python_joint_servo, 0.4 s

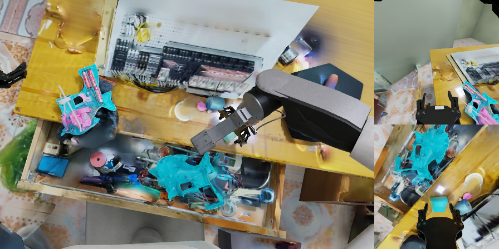R joints 93 58 -119 -111 5 23 62, 336 -221 145, 0 1 -100, 87 49 0, 67. L joints 8 20 -20 -117 1 53 -42, 469 317 239, 79 -24 -57, -30 -95 -1, 70. Camera 153 0 966, 23 -12 -97, -3 -99 12
right.servo_j([1.629, 1.006, -2.085, -1.945, 0.080, 0.395, 1.078])
right.gripper.move(0.067)
left.servo_j([0.133, 0.352, -0.345, -2.039, 0.016, 0.922, -0.736])
left.gripper.move(0.070)

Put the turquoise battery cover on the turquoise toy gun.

right.servo_j([1.605, 0.986, -2.100, -1.917, 0.076, 0.391, 1.043])
right.gripper.move(0.068)
